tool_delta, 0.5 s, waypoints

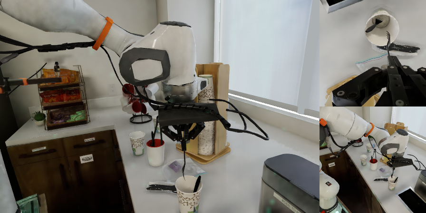R 56 276 509, 6 98 21, -100 5 3, 2. Camera 527, -2 28 96, 100 6 0

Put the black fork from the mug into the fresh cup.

R509498552499500500498
